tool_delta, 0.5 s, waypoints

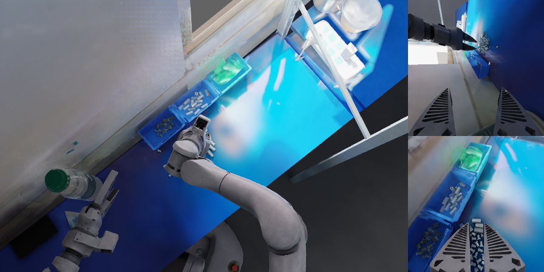R -11 1346 311, 15 90 42, 90 5 -44, 33. L -282 1243 125, 35 37 86, -16 93 -33, 119. Camera 1393, 0 98 22, 100 0 0

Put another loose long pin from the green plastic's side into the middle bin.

R515502516502500498499
